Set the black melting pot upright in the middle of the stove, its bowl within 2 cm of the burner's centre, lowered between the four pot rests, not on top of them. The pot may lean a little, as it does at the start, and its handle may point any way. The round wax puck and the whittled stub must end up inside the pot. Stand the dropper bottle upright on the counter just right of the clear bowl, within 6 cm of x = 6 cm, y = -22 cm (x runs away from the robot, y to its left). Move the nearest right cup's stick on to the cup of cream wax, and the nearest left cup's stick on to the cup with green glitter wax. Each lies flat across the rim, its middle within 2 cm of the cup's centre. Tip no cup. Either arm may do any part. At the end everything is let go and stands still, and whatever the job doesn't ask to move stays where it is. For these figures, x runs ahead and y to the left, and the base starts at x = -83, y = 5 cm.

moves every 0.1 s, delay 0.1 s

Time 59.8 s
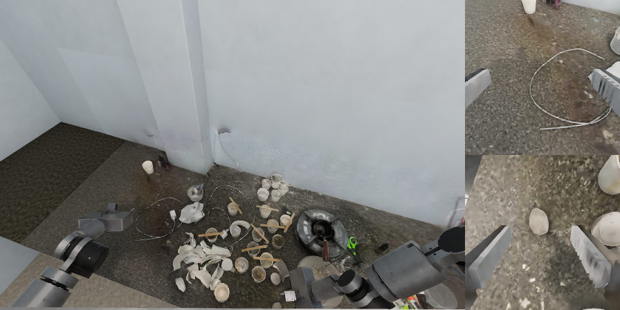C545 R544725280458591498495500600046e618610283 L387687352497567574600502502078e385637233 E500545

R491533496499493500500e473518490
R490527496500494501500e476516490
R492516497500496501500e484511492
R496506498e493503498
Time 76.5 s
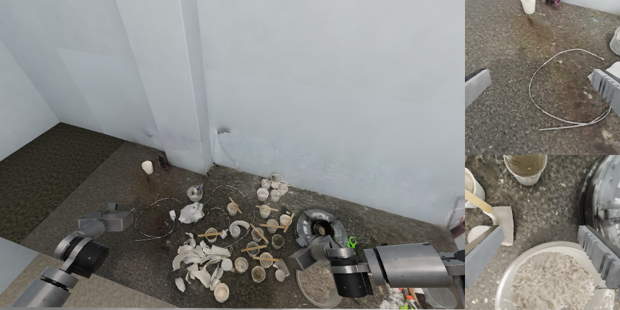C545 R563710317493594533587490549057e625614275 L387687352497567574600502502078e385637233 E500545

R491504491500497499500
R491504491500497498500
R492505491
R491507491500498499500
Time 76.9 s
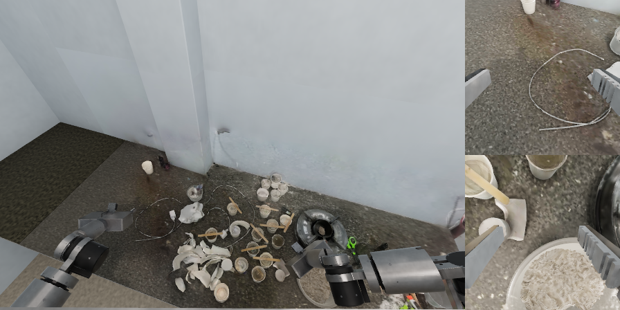C545 R559712313493594532584488552057e621616275 L387687352497567574600502502078e385637233 E500545

R491507491500497499500
R491506491500497499500
R492507491500497498500
R492507491500497498500
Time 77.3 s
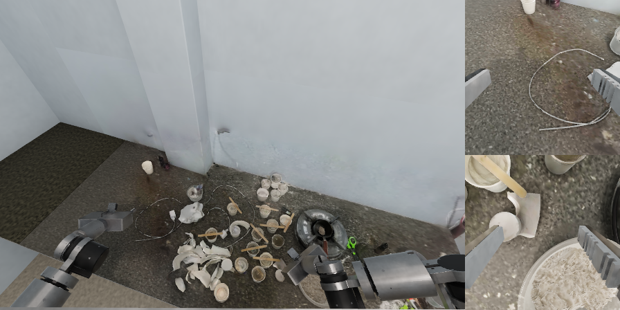C545 R555715309494595532582487556057e618618274 L387687352497567574600502502078e385637233 E500545

R493506492500498499500
R495504495
R496504496500498499500
R495505495
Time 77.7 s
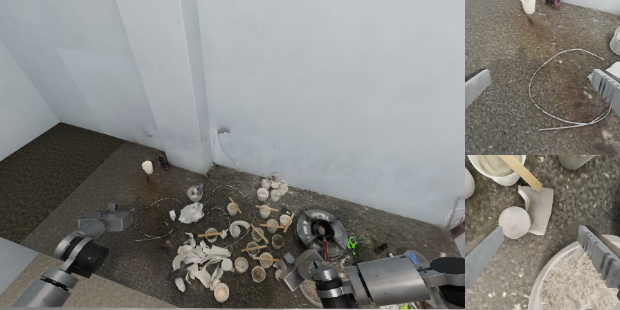C545 R553717306495595531580485558057e615619273 L387687352497567574600502502078e385637233 E500545

R495505495499498500500
R496505495
R496505496500499499500
R496504497
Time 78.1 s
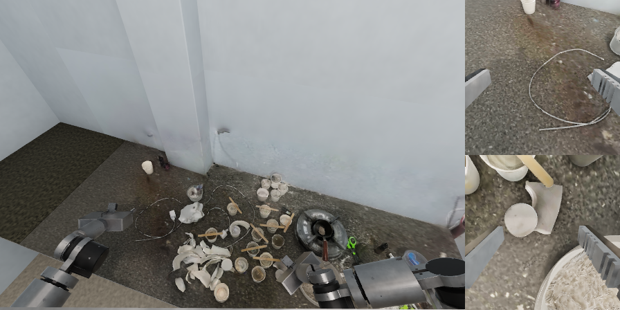C545 R551719304495595531578485560057e613620273 L387687352497567574600502502078e385637233 E500545

R497503497500499499500
R497503497
R497503497500499500500
R498503497
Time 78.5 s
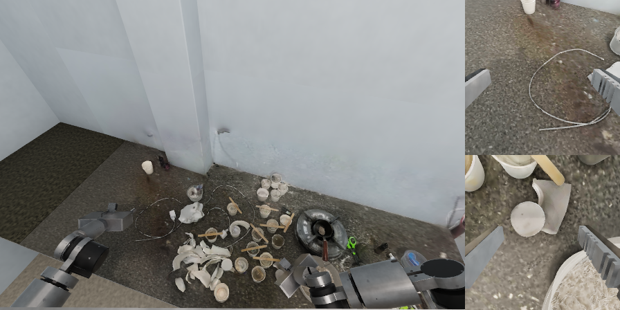C545 R550721303495595531577484561057e610621272 L387687352497567574600502502078e385637233 E500545

R498503498
R498502498500499499500
R498502498
R499502499
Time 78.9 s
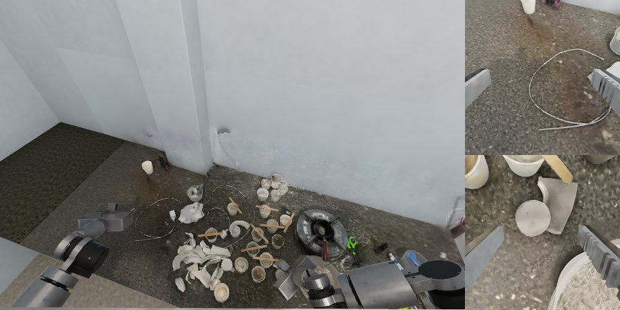C545 R549722303495595531577484562057e609621272 L387687352497567574600502502078e385637233 E500545

R499502499
R498501498
R498501498500499500500
R499502499
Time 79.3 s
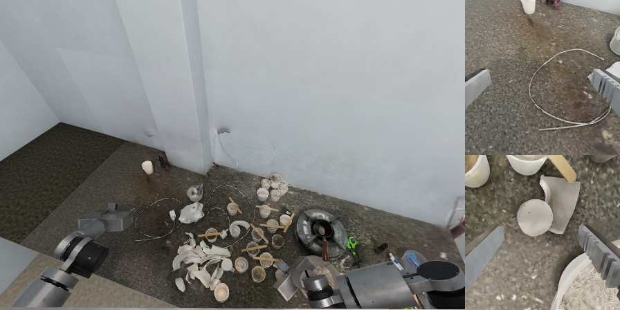C545 R549722302496595530576484562057e609621272 L387687352497567574600502502078e385637233 E500545

R499502499
R499501498
R499501498500499500500
R499502499
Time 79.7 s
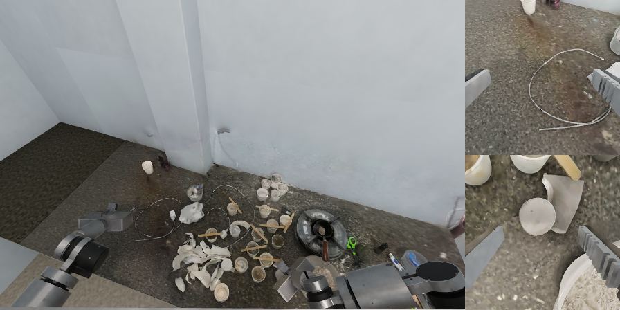C545 R549723301496595530576484563057e608622271 L387687352497567574600502502078e385637233 E500545

R498502499
R498501499
hold
hold
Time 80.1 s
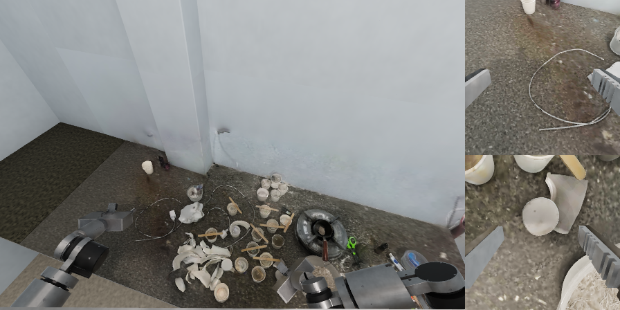C545 R548723301495595530576484563057e607622271 L387687352497567574600502502078e385637233 E500545

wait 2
R500505500500499499500e496501500
R500515502e490503498
R499523505e484505495
R498526507e480505494
R498522507e481504494
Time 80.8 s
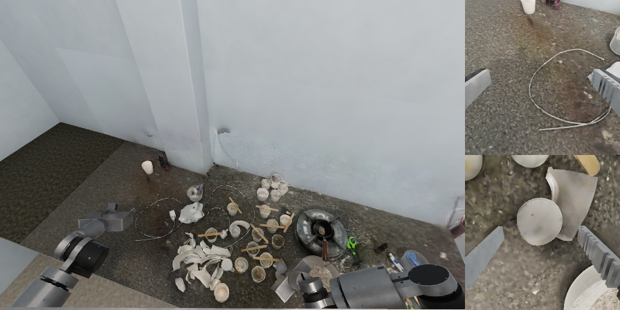C545 R548732303496595531575483564057e603623270 L387687352497567574600502502078e385637233 E500545

R498513505e487503495
R498505502e493501498
R499501500
hold
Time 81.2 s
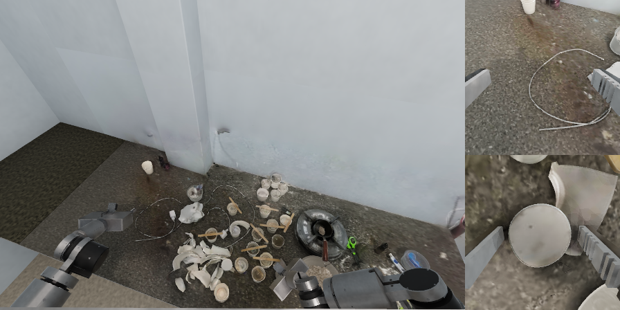C545 R548736304496595530575483564057e599624269 L387687352497567574600502502078e385637233 E500545

hold
hold
R500500500500500499460
R500500500500500499460
R500500500500500500461
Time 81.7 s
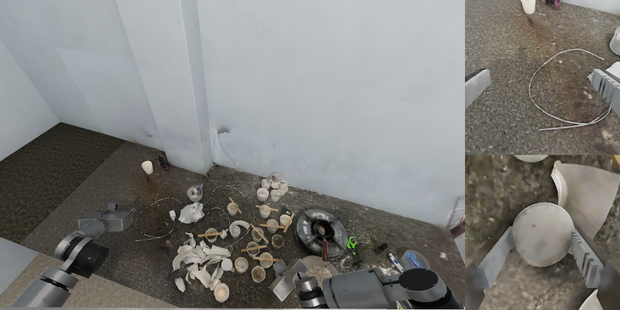C545 R547736304496595530575483564040e599624269 L387687352497567574600502502078e385637233 E500545

R500500499500500500461
R500500500500500500461
R501494500
R501488498
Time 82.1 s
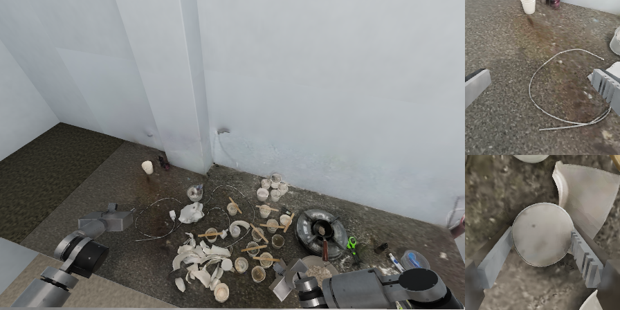C545 R547735303496595530575483564040e599624269 L387687352497567574600502502078e385637233 E500545

R502487499501500499490
R502486499
R501487498
R502487499
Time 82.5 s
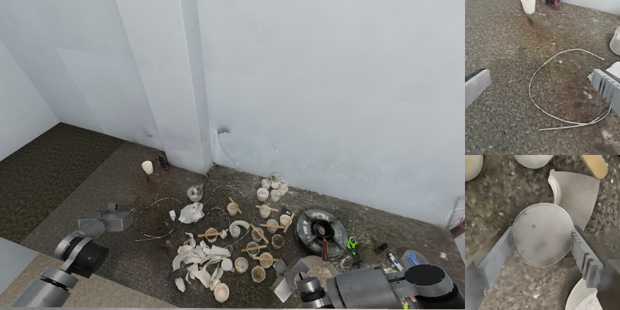C545 R548730303497595530574482565040e602623270 L387687352497567574600502502078e385637233 E500545

R502489499
R500489499
R500488499
R501487500
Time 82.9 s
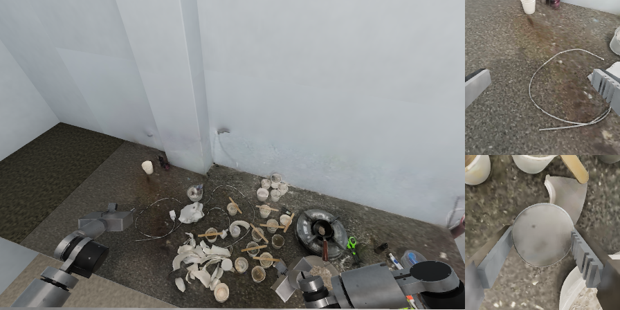C545 R548724302497595531574482564040e605622272 L387687352497567574600502502078e385637233 E500545

R501487500
R500487500
R500486500
R501489500
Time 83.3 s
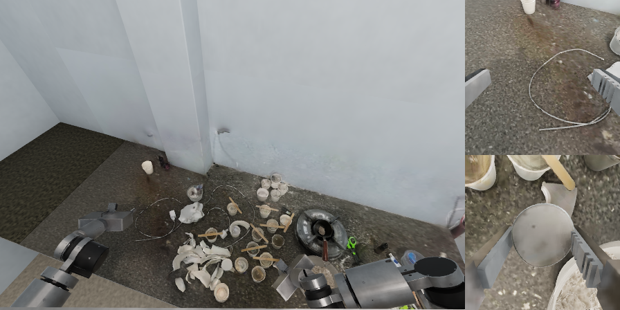C545 R548718302497595531574482564040e608620273 L387687352497567574600502502078e385637233 E500545

R501495500
hold
hold
hold
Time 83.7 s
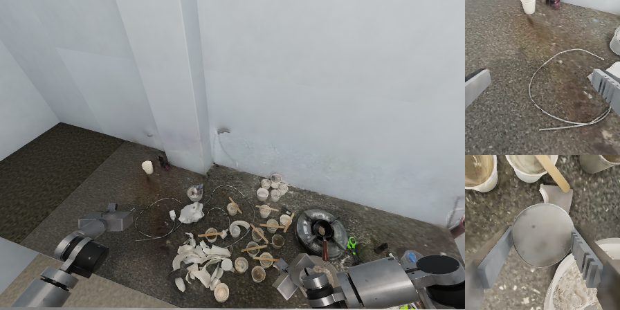C545 R548716302497595531574482564040e612618275 L387687352497567574600502502078e385637233 E500545

R516498514500509500490e507497503
R554490548500529503490e529486510
R592474580501548507490e553472515
R609457591504556512490e562463512
R598450578507552514490e556463505
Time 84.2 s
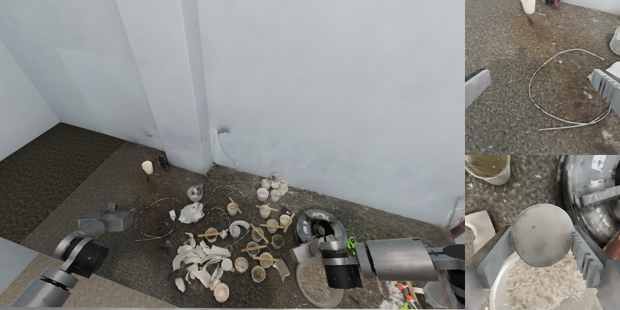C545 R581706331506595531599491507040e625610278 L387687352497567574600502502078e385637233 E500545

R565462549506534510490e536475500
R526483519503512504490e514490499
R505497503
hold
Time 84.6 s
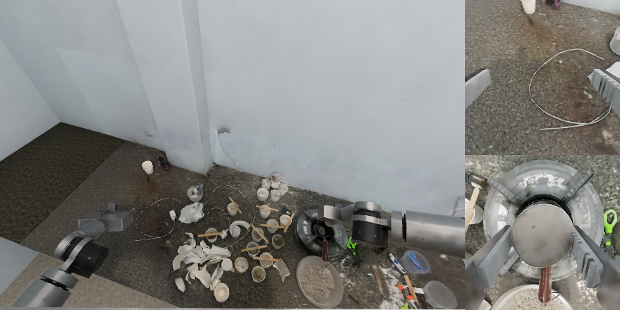C545 R599695344509593535597500476040e637603279 L387687352497567574600502502078e385637233 E500545

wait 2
R500507501e496503501
R500524503499501500490e488508501
R499539503e479515501
R498544503e475518500
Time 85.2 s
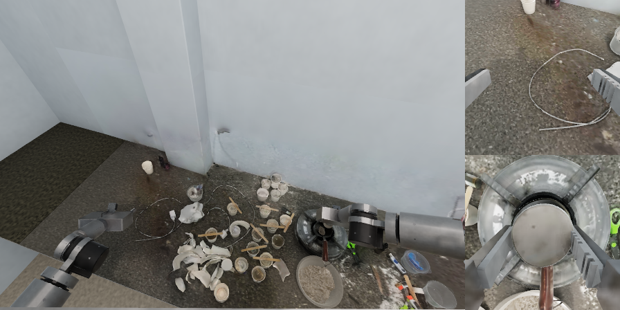C545 R599705345509594534597500475040e633605279 L387687352497567574600502502078e385637233 E500545

R499538503e477516499
R499525502501499500490e484511499
R499509501e494504499
R499502500
